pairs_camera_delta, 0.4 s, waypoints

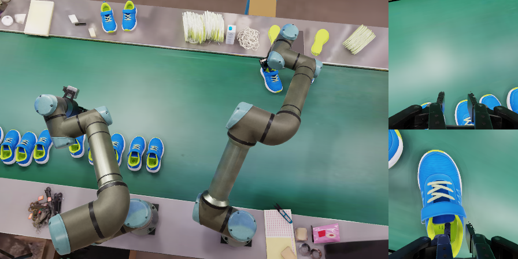R 367 -309 1867, -13 35 93, -96 19 -21, 24. L -481 -82 1596, 13 1 99, 93 35 -12, 35. Camera 1714, 0 -32 -95

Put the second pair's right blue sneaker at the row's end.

R: position x=-4 y=+7 z=+19 rotation rx=-0.1 ry=+0.0 rz=+0.1 grip=-2 | L: position x=+0 y=+0 z=+0 grip=+1
